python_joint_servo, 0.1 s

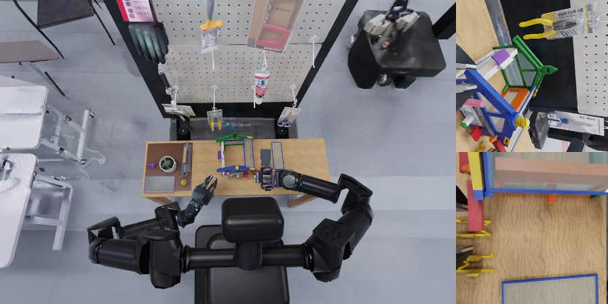R joints -43 -48 80 -114 -118 16 -71, 339 -127 126, 26 0 -97, -1 -100 0, 38. L joints -16 66 -81 -123 38 -15 38, 311 114 204, 81 -48 -33, -51 -86 0, 17. Camera 63 48 1354, 32 -1 -95, -3 -100 0
right.servo_j([-0.755, -0.831, 1.400, -1.985, -2.053, 0.283, -1.243])
right.gripper.move(0.038)
left.servo_j([-0.274, 1.154, -1.416, -2.155, 0.663, -0.266, 0.664])
left.gripper.move(0.017)

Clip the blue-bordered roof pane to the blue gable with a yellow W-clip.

right.servo_j([-0.777, -0.830, 1.439, -1.973, -2.054, 0.267, -1.225])
right.gripper.move(0.037)
